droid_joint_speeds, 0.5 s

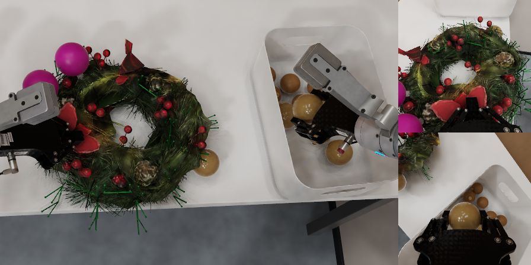R joints 74 55 -81 -72 37 32 33, 605 -323 154, 54 22 -81, 73 -61 32, 48. L joints -53 16 45 -39 -14 4 -60, 583 33 91, 22 -79 -57, -97 -25 -3, 1. Camera 294 -4 855, 36 -18 -92, -7 -98 17

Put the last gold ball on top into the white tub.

[-0.04, 0.05, 0.06, 0.00, -0.18, -0.07, 0.11, 0.94, 0.00, 0.01, 0.00, -0.01, 0.00, 0.00, 0.01, 0.96]
